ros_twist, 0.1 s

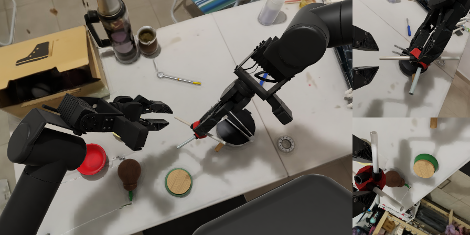R 310 -54 240, -18 69 -70, -52 54 66, 48. L 373 24 237, -3 -71 -70, -64 55 -53, 29. Camera 166 63 862, 30 -10 -95, -32 -95 0

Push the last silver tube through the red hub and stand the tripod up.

right_twist: {linear: {x: 0.000, y: 0.000, z: 0.000}, angular: {x: 0.00, y: 0.00, z: 0.00}}
right_gripper: {position: 0.002}
left_twist: {linear: {x: 0.014, y: 0.024, z: 0.007}, angular: {x: 0.00, y: 0.00, z: 0.00}}
left_gripper: {position: 0.030}
